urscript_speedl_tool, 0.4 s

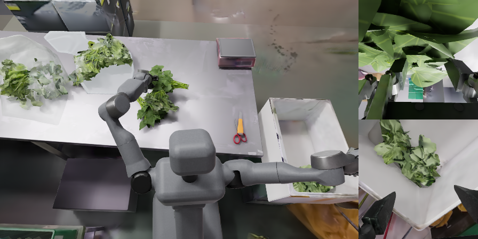R 896 1041 258, 2 100 -3, 62 1 78, 87. L -194 1120 960, 13 73 67, -98 0 19, 51. Camera 1251, 0 88 47, 100 1 0

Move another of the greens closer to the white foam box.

speedl(in_tool([0.000, 0.000, 0.000, 0.00, 0.00, 0.00]), a=5) # right
rq_move(0) # right
speedl(in_tool([-0.001, 0.000, -0.001, 0.00, 0.00, 0.00]), a=5) # left
rq_move(128) # left
